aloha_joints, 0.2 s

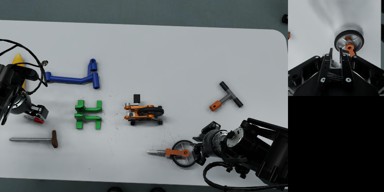R joints 79 -43 -24 103 80 -28 -3, 312 -186 70, 17 31 -94, -89 46 -1, 18. L joints -83 23 51 -45 57 -51 -20, 404 348 49, -6 3 -100, -24 -97 -2, 78. Camera 158 -27 1044, 30 0 -95, 1 -100 0
[-1.441, 0.402, 0.897, -0.785, 0.997, -0.891, -0.355, 0.89, 1.371, -0.756, -0.425, 1.795, 1.389, -0.488, -0.058, 0.21]

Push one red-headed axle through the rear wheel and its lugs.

[-1.471, 0.427, 0.859, -0.888, 0.716, -0.889, -0.031, 0.83, 1.371, -0.756, -0.425, 1.795, 1.389, -0.488, -0.058, 0.20]
